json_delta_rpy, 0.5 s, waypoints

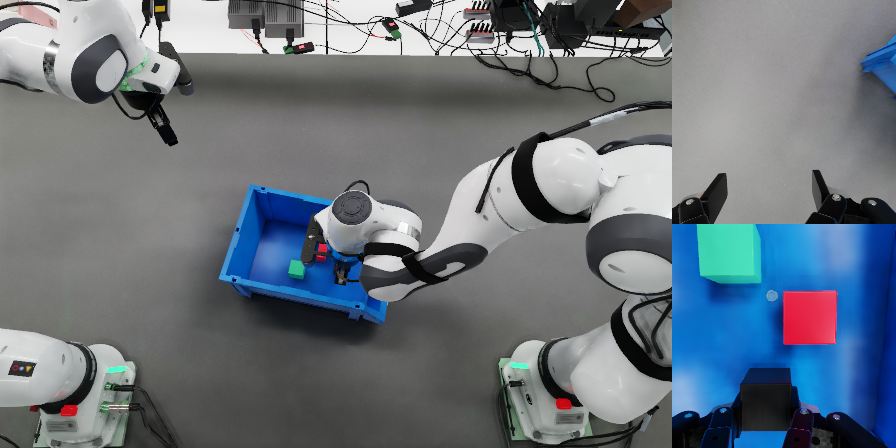R 252 -54 34, 0 0 -100, 98 -20 0, 37. L 507 353 254, 0 0 -100, -86 -50 0, 74. Camera -58 -3 1037, 39 -3 -92, -1 -100 3

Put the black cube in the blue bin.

{"right": {"position": {"x": -2.1, "y": -3.4, "z": -5.7}, "rotation": {"roll": -0.3, "pitch": 0.2, "yaw": 0.1}, "grip": 0.00}, "left": {"position": {"x": -0.2, "y": 0.1, "z": 0.0}}}
